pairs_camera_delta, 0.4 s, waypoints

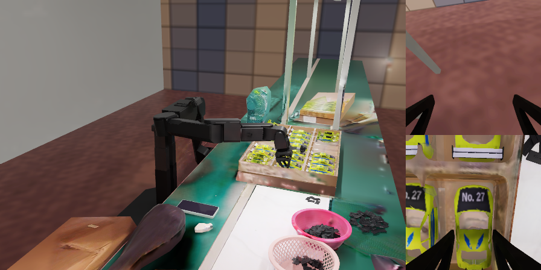R 396 153 1688, 24 94 26, -33 33 -88, 48. L 431 267 2312, 82 58 -3, -33 44 -83, 99. Base. Camera 815, 0 -94 -34

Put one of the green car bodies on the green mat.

R: position x=+0 y=+0 z=+0 rotation rx=-0.1 ry=+0.2 rz=+0.1 grip=-43 | L: position x=+0 y=+0 z=+0 | base forward=+0 left=+0 turn_left=+0.0
